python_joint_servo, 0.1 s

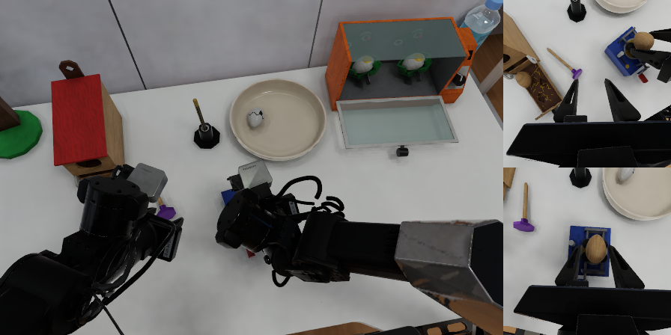R joints 59 117 -78 17 -33 36, 310 0 69, 69 10 -72, 19 -98 5, 50. L joints -31 88 -55 17 1 -1, 293 155 116, 54 -31 -78, -51 -86 0, 48. Camera 82 49 673, 44 -8 -89, -18 -98 0
right.servo_j([1.023, 2.039, -1.354, 0.294, -0.571, 0.623])
right.gripper.move(0.050)
left.servo_j([-0.545, 1.527, -0.964, 0.291, 0.018, -0.012])
left.gripper.move(0.048)

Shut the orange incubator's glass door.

right.servo_j([1.018, 2.034, -1.336, 0.272, -0.570, 0.620])
